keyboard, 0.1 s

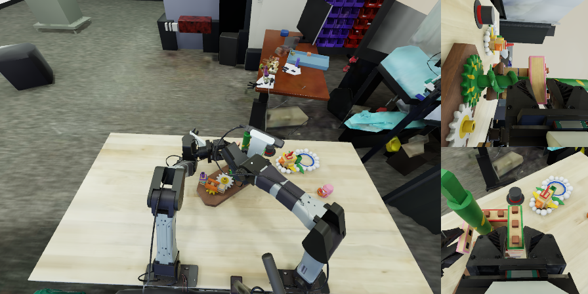R 173 639 471, 46 51 73, 85 1 -53, 31. L 63 686 548, 98 2 21, 1 -100 4, 31. Camera 865, 2 78 63, 100 -2 0

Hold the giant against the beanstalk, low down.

R> x31 L> d2 s2 x31
